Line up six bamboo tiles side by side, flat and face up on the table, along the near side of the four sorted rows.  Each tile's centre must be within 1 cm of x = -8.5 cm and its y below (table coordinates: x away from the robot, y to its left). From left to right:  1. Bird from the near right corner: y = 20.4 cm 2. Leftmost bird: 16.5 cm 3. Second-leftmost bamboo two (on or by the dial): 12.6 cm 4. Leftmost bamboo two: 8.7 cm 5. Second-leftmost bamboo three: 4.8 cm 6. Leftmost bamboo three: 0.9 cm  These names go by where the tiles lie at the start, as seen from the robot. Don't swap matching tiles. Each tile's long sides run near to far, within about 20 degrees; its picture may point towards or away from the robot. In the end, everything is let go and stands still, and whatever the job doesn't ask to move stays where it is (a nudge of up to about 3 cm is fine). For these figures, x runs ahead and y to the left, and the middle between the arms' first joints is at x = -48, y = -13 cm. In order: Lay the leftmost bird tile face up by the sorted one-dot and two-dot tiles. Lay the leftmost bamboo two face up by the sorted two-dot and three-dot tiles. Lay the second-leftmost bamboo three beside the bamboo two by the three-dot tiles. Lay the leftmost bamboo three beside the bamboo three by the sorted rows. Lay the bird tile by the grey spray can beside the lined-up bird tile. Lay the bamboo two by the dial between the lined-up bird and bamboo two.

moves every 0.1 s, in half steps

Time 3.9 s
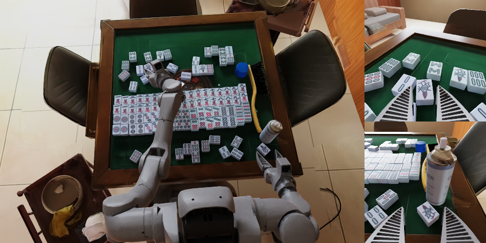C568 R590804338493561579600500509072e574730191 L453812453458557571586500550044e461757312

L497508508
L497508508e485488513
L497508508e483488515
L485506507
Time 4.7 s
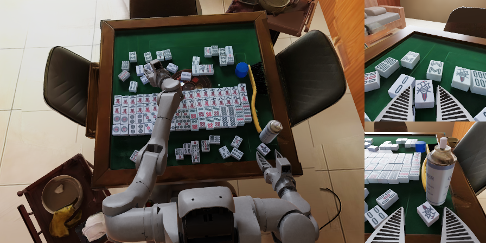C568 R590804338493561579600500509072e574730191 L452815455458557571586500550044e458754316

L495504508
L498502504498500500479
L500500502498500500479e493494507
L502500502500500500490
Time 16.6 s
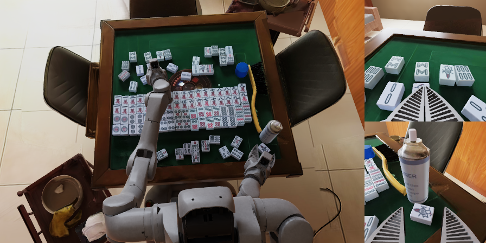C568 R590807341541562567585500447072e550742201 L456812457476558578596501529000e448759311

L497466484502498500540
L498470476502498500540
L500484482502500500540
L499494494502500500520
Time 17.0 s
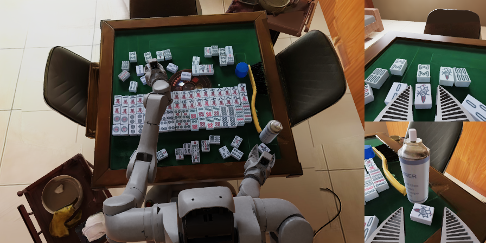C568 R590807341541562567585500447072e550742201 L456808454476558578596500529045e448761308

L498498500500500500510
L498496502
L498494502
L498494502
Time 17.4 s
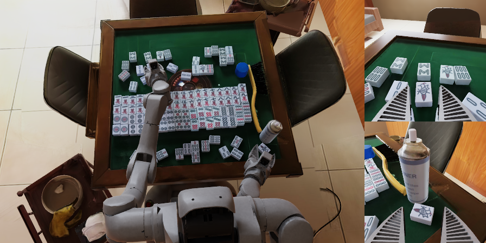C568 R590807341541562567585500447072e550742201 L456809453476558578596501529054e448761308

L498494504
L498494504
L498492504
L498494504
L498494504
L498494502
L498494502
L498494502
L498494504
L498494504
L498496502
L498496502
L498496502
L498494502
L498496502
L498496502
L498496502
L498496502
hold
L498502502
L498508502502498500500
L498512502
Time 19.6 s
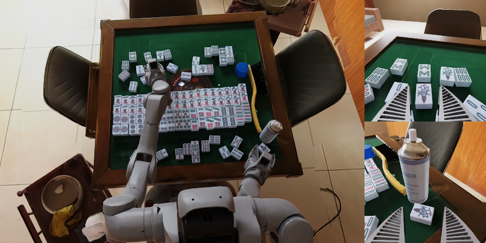C568 R590807341541562567585500447072e550742201 L456809454476558578596500529054e448761308

L498512502500496502500
L498512502
L500508504
L497506506
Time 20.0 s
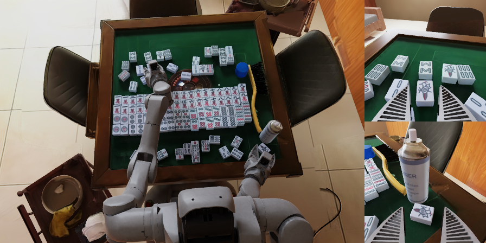C568 R590807341541562567585500447072e550742201 L455812454474558577595501531054e449761309

L499506508
L497506510
L497506510
L497504510502498500500
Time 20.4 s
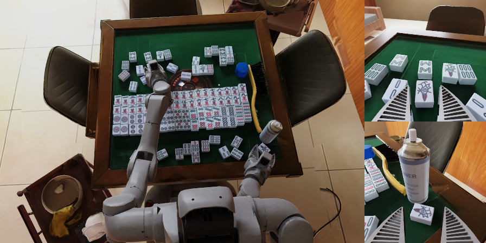C568 R590807341541562567585500447072e550742201 L455813455474558577595500531054e449760310

L497504510
L497506510
L497506510
L497506510
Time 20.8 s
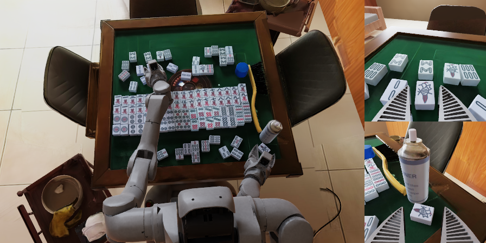C568 R590807341541562567585500447072e550742201 L454815457474558577595500532054e449759311

L497502508
L497500508
L497502510
L497504512
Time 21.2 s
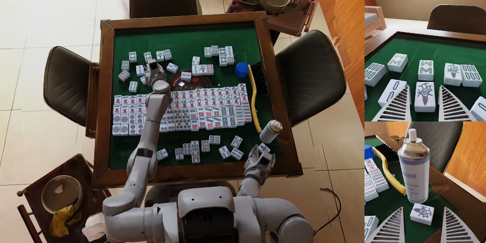C568 R590807341541562567585500447072e550742201 L454816458474558577595500532054e449758312

L497504512
L499500508
L500498504502500500469
L502496502502500500469e492496503
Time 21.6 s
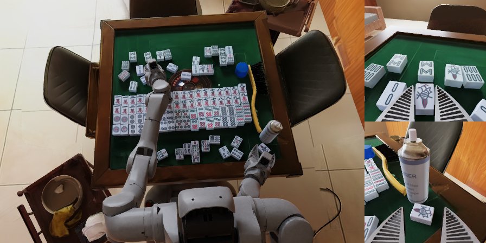C568 R590807341541562567585500447072e550742201 L454817459474557578595500532037e449757313

L500498502500500502487e492494503
L494498501500500502488
L496498502500500500488
L496500500500500500488
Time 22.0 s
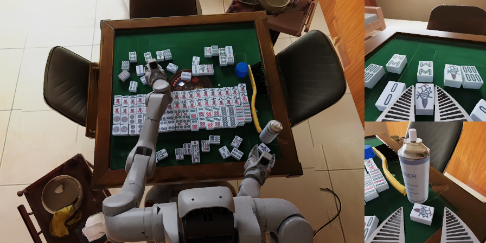C568 R590807341541562567585500447072e550742201 L454816459474557578595500532036e448756314

hold
hold
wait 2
L500488500
L500476500
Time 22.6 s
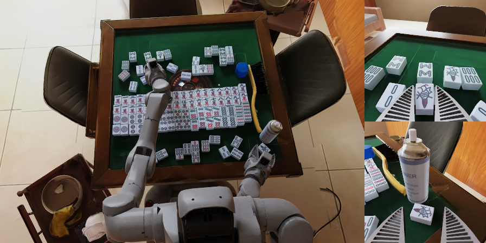C568 R590807341541562567585500447072e550742201 L454814459474557578595500531036e447756313

L498450498
L499428494
L492434459500502500490
L485450424500504500490
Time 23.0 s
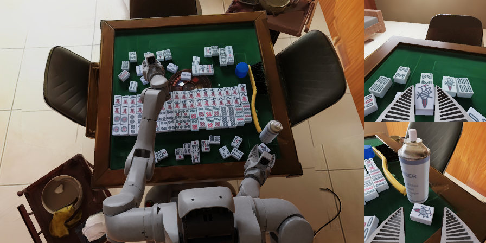C568 R590807341541562567585500447072e550742201 L453801455475557578595499531036e446760309

L474482389500506502490
L469500371500508502490
L466512360498508502490
L466510358498508502490
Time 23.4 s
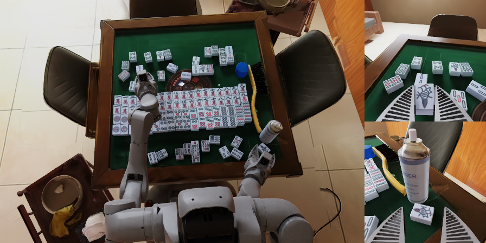C568 R590807341541562567585500447072e550742201 L447798430479556580597499526036e440772288

L466510358498508502490
L468512359498508502490
L470512359498508502490
L472512359498510500490
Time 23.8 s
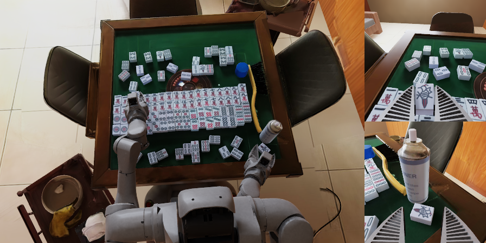C568 R590807341541562567585500447072e550742201 L439798403483556581598500520036e432776261

L474518359496510500490
L474522359496508502490
L476530361498508502490
L476534361498508500490e446404320
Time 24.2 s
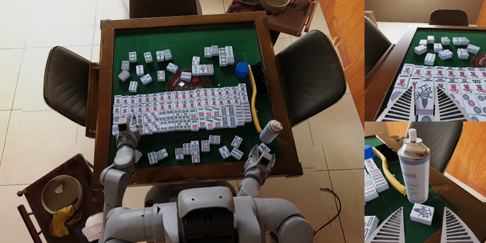C568 R590807341541562567585500447072e550742201 L433801376488556582599500515036e424768230

L475540371496508502490e458392340
L484542384496508500490
L487534417
L491524443498502500490
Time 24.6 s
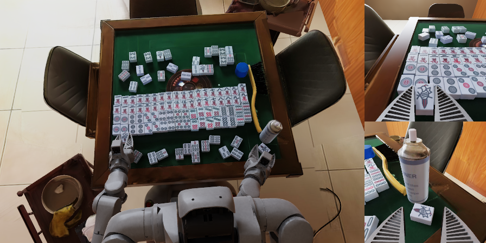C568 R590807341541562567585500447072e550742201 L430807357491557582599500511036e420751206

L494510473
L497504490
hold
L496498502
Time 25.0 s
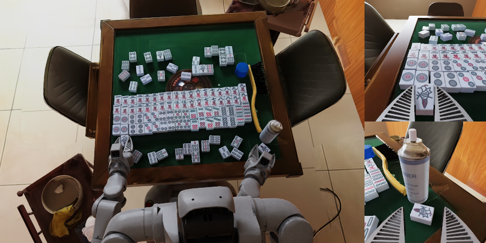C568 R590807341541562567585500447072e550742201 L429808354492557581599500510036e420747203

L496498502
hold
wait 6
L500506500
L500510500
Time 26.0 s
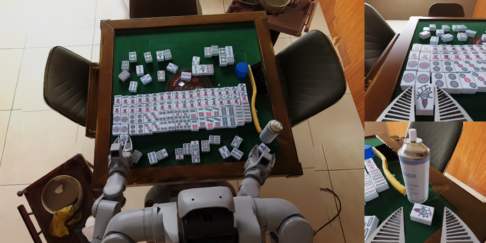C568 R590807341541562567585500447072e550742201 L429808355491557582599500510036e420747203

L502512500
L502510500
L502510498
L502510498
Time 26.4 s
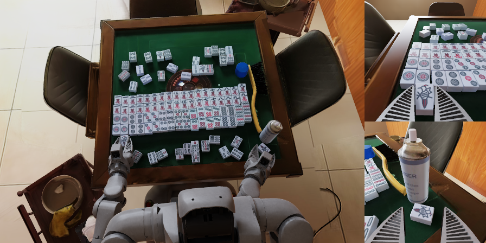C568 R590807341541562567585500447072e550742201 L429810355491557582599500510036e419747203

L502512498
L502514500
L502514500
L502512500
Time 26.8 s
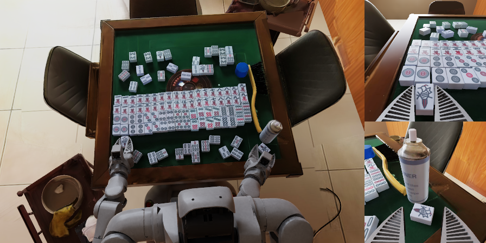C568 R590807341541562567585500447072e550742201 L429813355491557582599500510036e419747203

L502510500
L502510500
L502512500
L502512500
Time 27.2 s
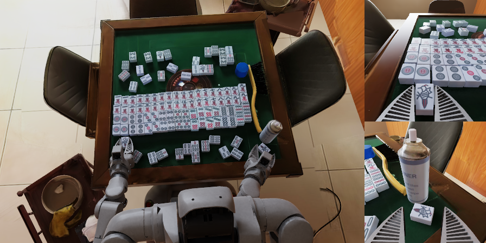C568 R590807341541562567585500447072e550742201 L429814355491557582599500510036e419748203

L502512500
L502508500
L502504500
hold
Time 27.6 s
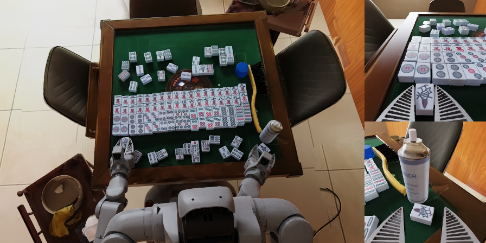C568 R590807341541562567585500447072e550742201 L429816354491557582599500510036e419748204

hold
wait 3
L500500500500500500514
L500500500500500500514
L500500500500500500511
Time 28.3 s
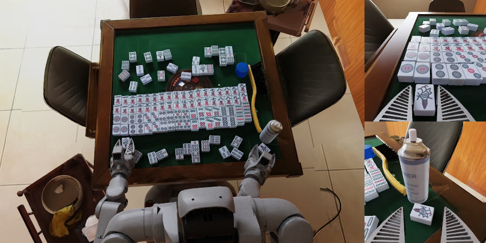C568 R590807341541562567585500447072e550742201 L429816354491557582599500510047e419748204

hold
hold
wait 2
L500488500
L500478500
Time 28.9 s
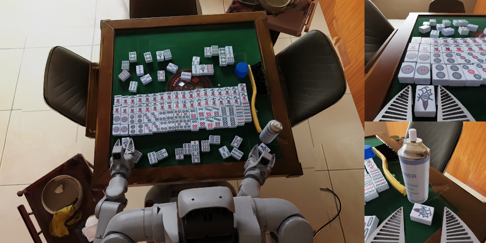C568 R590807341541562567585500447072e550742201 L429815355491557582599500510047e419748204

L504452504
L503432510
L509438559500500500508
L515456604500498500508
